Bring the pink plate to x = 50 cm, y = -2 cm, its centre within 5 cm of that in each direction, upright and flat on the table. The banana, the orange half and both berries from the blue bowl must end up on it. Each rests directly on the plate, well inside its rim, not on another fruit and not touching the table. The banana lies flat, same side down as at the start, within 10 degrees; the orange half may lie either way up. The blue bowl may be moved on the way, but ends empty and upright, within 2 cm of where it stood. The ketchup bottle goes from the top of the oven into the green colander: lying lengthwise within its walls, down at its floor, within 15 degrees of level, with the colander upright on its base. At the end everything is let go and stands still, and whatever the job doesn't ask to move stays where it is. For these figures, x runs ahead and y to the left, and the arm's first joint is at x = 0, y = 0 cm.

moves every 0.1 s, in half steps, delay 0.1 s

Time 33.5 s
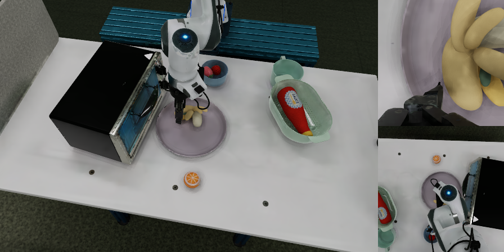C557 R490727409495600508493507401076e499558473

hold
hold
hold
hold
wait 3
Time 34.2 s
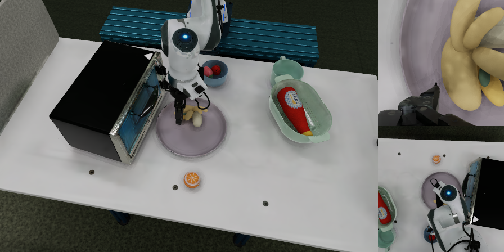C557 R490727409495600507493507400079e499558473

hold
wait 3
R502482500
R502468498
R503442495
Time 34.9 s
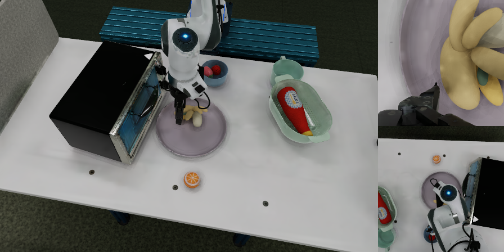C557 R490726408495600507494507400079e499557474

R505420495
R512422462
R518434431500504498500
R525458385499504494494
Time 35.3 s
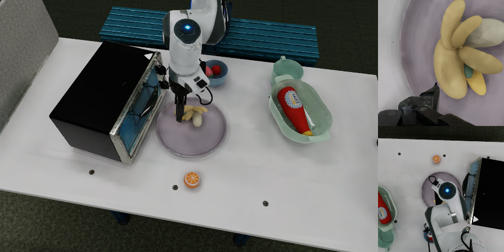C557 R491716404494600506495506400079e501554478

R532482351499502492494
R536502328498502490495
R540522314498502490500
R543536309498504488500
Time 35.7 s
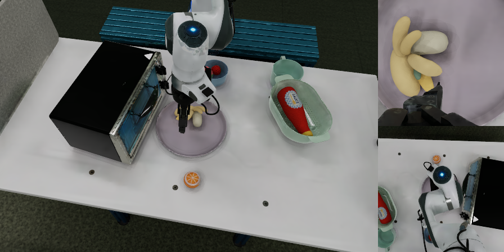C557 R494708383494600502495502400073e502557473

R541542306498504488500
R538546314498506488500
R533548323500506490500
R525552363503504491500
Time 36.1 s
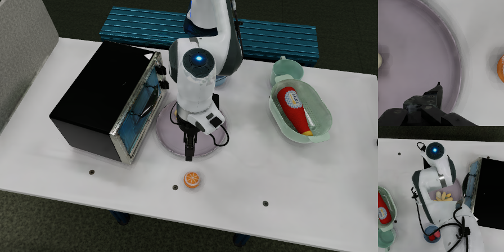C557 R500709357497600499495499400073e501571461

R519552398503504493500
R511546438503504493500
R503536465503504495500
R499526482
